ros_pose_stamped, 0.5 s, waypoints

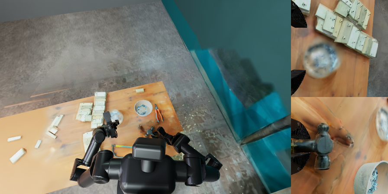R 374 -66 20, 42 55 -73, 80 -61 0, 28. L 402 309 179, 55 24 -80, 40 -92 0, 85. Camera -129 28 1473, 53 0 -85, 3 -100 2
right_pose: {position: {x: 0.3739, y: -0.0655, z: 0.0196}, orientation: {x: -0.832, y: -0.412, z: -0.332, w: 0.164}}
right_gripper: {position: 0.0277}
left_pose: {position: {x: 0.4025, y: 0.3090, z: 0.1789}, orientation: {x: -0.929, y: -0.195, z: -0.308, w: 0.064}}
left_gripper: {position: 0.0849}

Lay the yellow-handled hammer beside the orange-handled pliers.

right_pose: {position: {x: 0.3749, y: -0.0635, z: 0.0503}, orientation: {x: -0.832, y: -0.410, z: -0.336, w: 0.164}}
right_gripper: {position: 0.0000}
left_pose: {position: {x: 0.4025, y: 0.3089, z: 0.1787}, orientation: {x: -0.929, y: -0.195, z: -0.307, w: 0.064}}
left_gripper: {position: 0.0852}
